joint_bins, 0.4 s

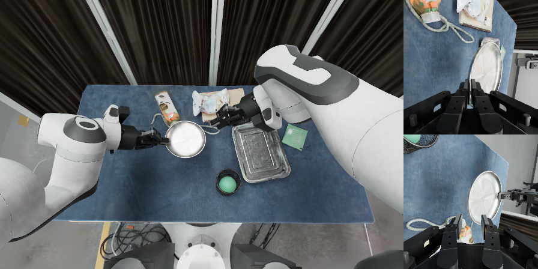R joints -9 8 14 -127 54 114 96, 488 -47 220, -15 75 -65, -12 64 76, 30. L joints 11 -6 -7 -150 -69 126 -1, 436 134 186, 16 -74 -65, 13 -64 76, 3. Camera 187 -10 854, 38 2 -92, 2 -100 -2

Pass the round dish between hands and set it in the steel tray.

129 131 131 123 136 132 121 90 128 128 128 128 128 128 128 1
